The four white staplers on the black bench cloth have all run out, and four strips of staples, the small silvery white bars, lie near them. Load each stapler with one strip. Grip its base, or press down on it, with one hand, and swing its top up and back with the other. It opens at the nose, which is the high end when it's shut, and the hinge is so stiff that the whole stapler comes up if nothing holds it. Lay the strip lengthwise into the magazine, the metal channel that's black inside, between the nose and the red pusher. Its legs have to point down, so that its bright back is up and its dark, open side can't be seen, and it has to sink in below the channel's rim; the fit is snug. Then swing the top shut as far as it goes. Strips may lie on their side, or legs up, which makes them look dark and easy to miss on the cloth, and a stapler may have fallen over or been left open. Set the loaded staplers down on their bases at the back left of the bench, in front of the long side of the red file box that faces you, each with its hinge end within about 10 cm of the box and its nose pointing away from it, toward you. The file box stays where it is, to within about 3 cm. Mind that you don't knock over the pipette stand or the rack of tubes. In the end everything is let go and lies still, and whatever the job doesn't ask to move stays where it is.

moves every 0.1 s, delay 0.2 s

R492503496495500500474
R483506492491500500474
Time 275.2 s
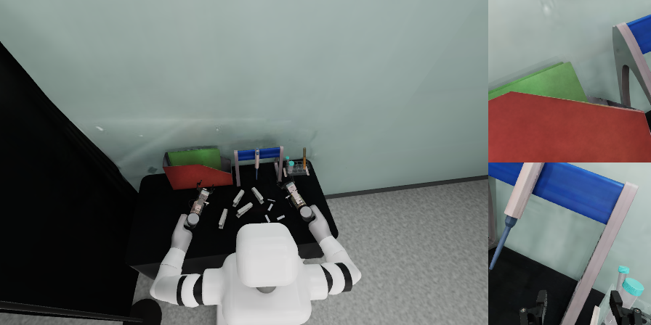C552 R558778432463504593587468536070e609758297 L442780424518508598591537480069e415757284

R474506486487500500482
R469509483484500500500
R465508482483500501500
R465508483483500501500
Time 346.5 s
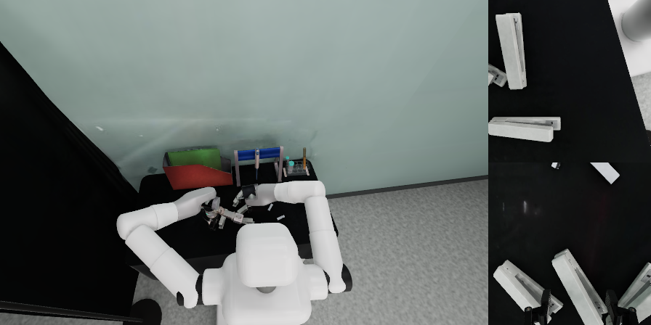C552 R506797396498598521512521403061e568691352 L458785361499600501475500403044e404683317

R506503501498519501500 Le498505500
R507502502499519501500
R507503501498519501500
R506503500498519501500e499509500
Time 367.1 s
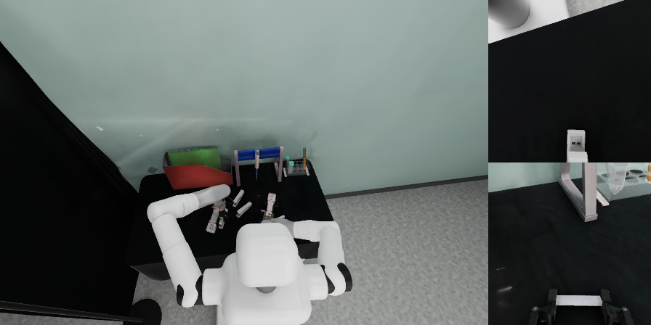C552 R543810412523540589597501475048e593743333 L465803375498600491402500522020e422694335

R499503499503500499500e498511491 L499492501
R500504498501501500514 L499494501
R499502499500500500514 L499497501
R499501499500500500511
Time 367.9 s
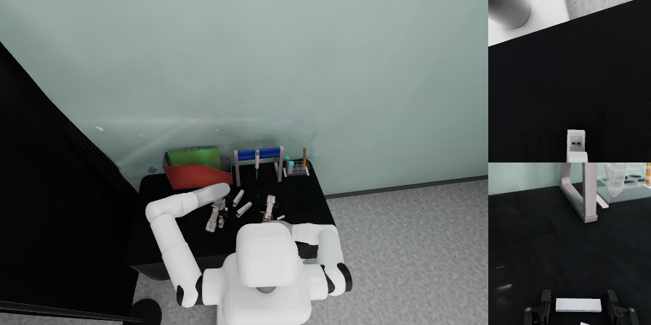C552 R542811412523537590597500475062e593745331 L465800376498600491402500522020e421691334

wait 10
R499492496499498499500 L501491500500494500490
R498484492499497497500 L502483500500487500490
R498483492499493492500 L505478502501484501490
R497487491498489488500 L507479501501482501490
R498491489497487487460 L512481500501482500490
R498491488498487487460 L515483499500483500490e501494499
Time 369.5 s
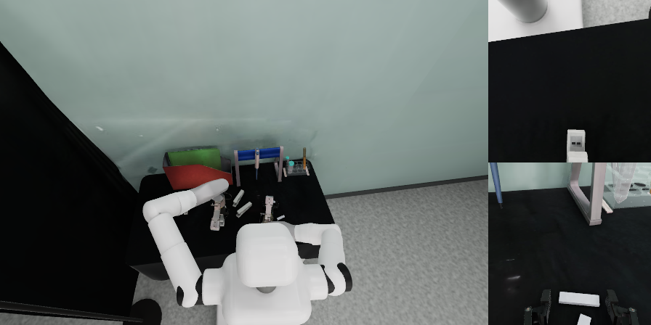C552 R541807407518537591598489485062e597744331 L467792376500600491400500499020e421687333

R497492488498488487460e516496493 L518487498500483500490e504495501
R497493488498488487468e516498491 L522489498501482500490
R498495487497488487480 L523492497500483501490
R498495487497488487494 L524494498500483500490
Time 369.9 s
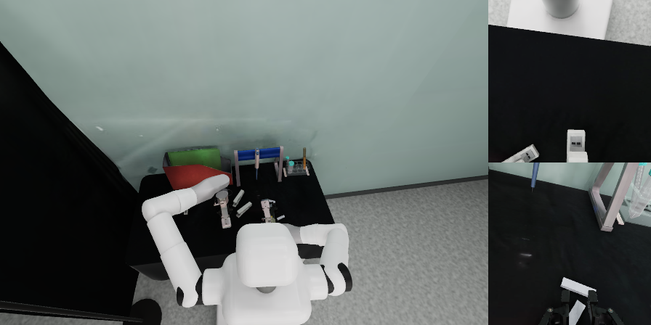C552 R539805401508538592595470504007e602741330 L474787375503600492404500472020e422684333

R496494488498487487500 L524496498500483500490
R496493488498487487500e514496492 L524498497500483500490
R497494488498488486500e515497490 L525499496500483500490e516494506
R499496487497489487500 L524501496500482500490e517494506
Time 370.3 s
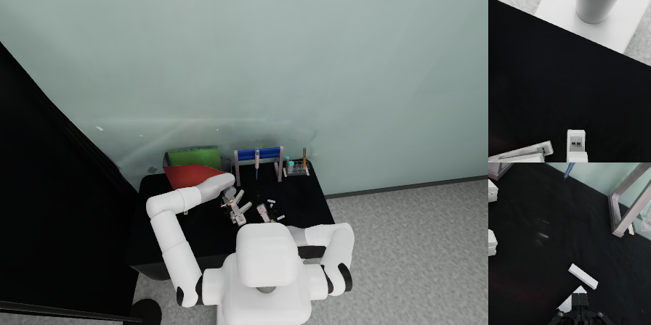C552 R537803395498540592585452523000e607738329 L483784375505600493415500447020e426683335

R497495487497488487500 L522500498501483501490
R497494488498487487500 L523501497500483501490
R496494488498487487500e511494494 L525502496500483500490
R498494488498488487500e511496492 L525503497500483500490
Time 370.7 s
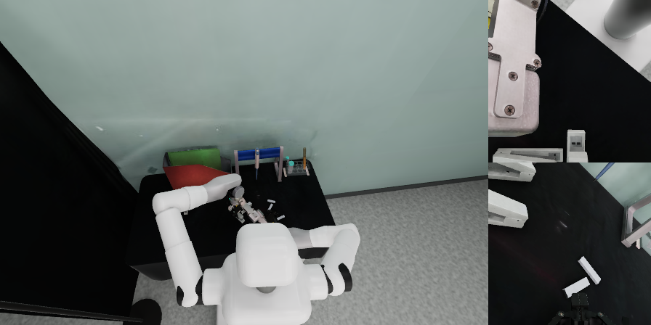C552 R536803389490545589569438539000e612736327 L492784374506600494432500427020e431682337

R498495487497489487500 L524504497500482500490
R497495487498488487500 L525506497500482500490
R496494488498487487500 L524509496500483500490
R497495488498488487500 L523510496500483500490
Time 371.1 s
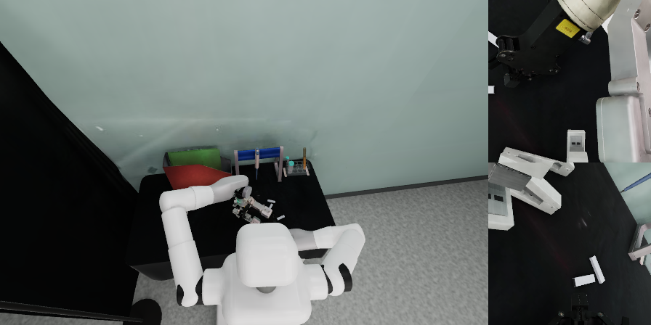C552 R534802382484551585547429552000e615732326 L502785374508600496454500411020e436685339

R497493489498488487500e505490502 L521513496499482500490
R497494488498487487500e504489503 L520516497499482500490
R497494488498488487500 L517519497500482500490
R497494489498488486500 L515521496500482500490
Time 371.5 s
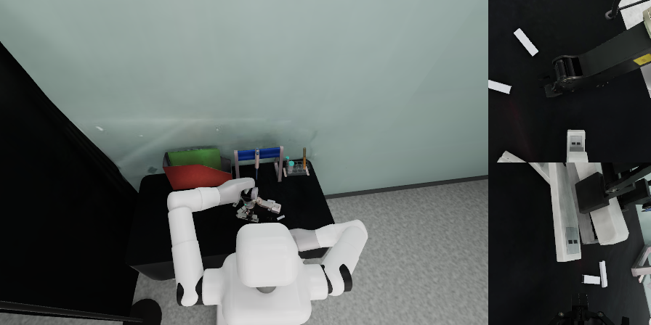C552 R533802376479558579522424561000e616728329 L510790373508600499480500402020e440692342

R495494489499488487500 L511523496499483500490
R495494491499489489500 L508521496499485499490
R496495494499492493500e492481516 L505516496499489499490
R497494497500493494500e491480516 L502513497499494500490e504507500
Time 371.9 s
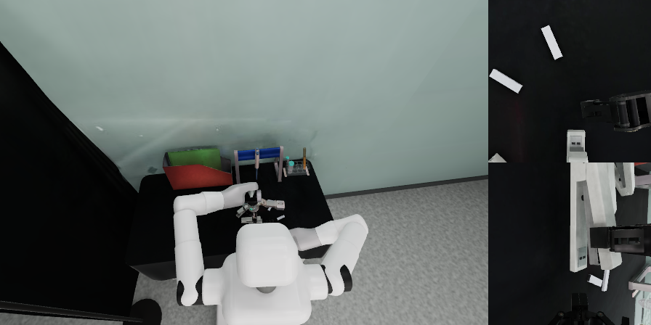C552 R532801370478564573497424565000e615722332 L514797373508600502504501400020e442701343

R497494497500493494500 L500512499499496500490e506500501
R497495497500494494500 L500510501500497501490
R497496498500495495500 L500509501
R497496497500496496500 L501509499500498500490
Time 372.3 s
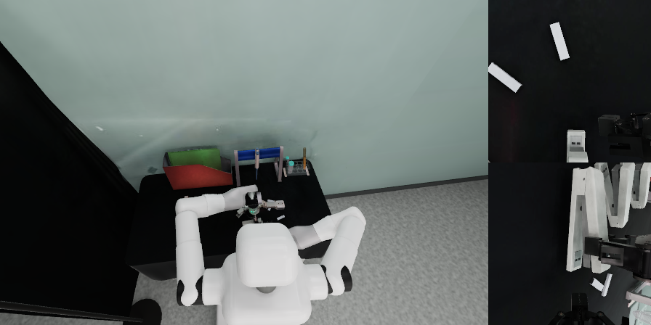C552 R531800367478567570485426566000e612717337 L514802373509600501512500401020e443705343

R499496499501497497500e492488509 L501506499
R499497501e492489508 L501506498e506493502
R499496504 L500507500e508491502
R499497503 L498505503
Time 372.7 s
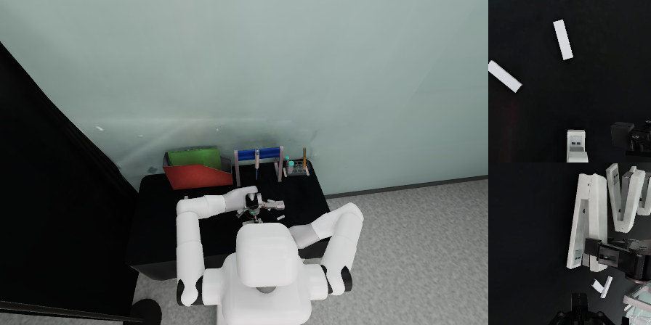C552 R531800366478569569479427565000e609714339 L515804372510599500514499401020e443706343

R499498502 L499502501501500501525
R499498502 L500501500500500501525
R499498502 L501501499500501500522
R500498502 L501501500500501500506
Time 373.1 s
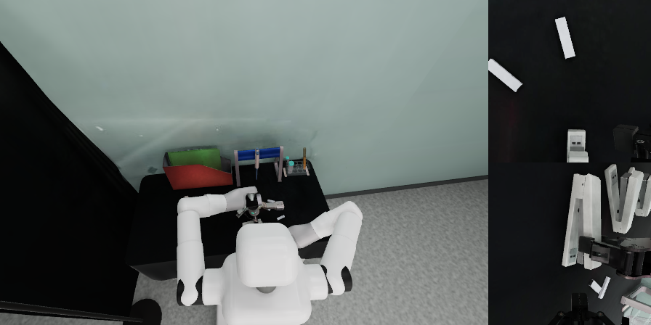C552 R531800366478568570479427565000e608713340 L515805372509600501514500401038e444704343

R500498501
hold
hold
hold
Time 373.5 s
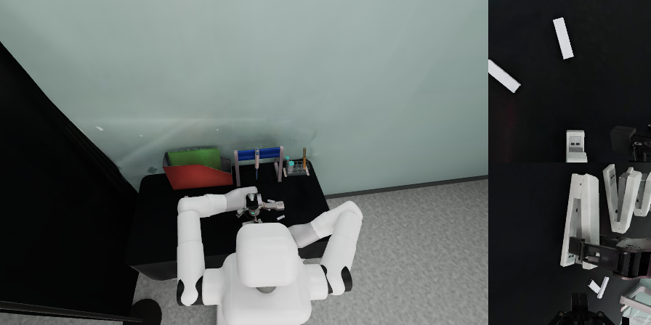C552 R530800366477568570479427565000e608713340 L515806372509600501513500401044e446704343

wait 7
R499500501 L499500500500499505500
R499501502 L499500500499499510500
L502500499499500507500
hold
hold
hold
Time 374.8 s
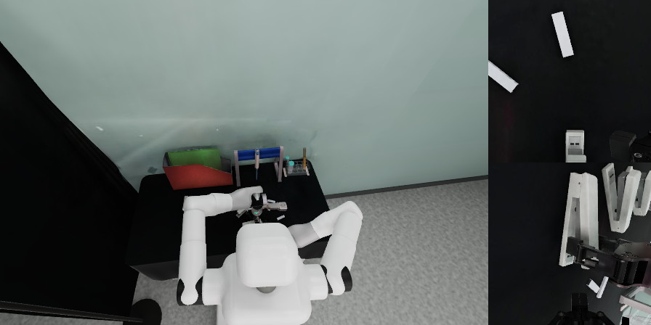C552 R531800367478568570479427564000e608713340 L515806372500600500514500401044e451703344

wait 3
R497507507 L499500500500500500460
R495513514499500501500 L499500500500500500460
R493520520 L500500500500500500468
R492524523 L500500500500500500482
